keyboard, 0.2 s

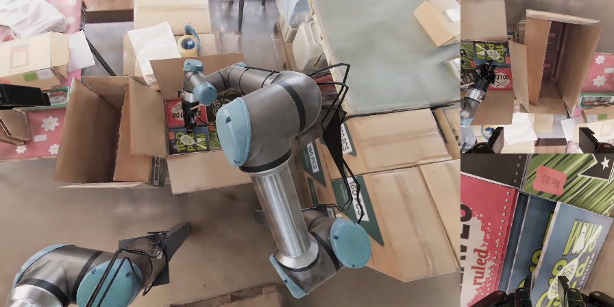R -146 875 351, -17 85 -50, 38 -41 -83, 34. L -356 329 176, -8 88 46, -99 -1 -14, 87. Camera 850, 7 96 25, 100 -7 0

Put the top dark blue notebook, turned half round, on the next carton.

R> r2 k3 e5 j2 x1
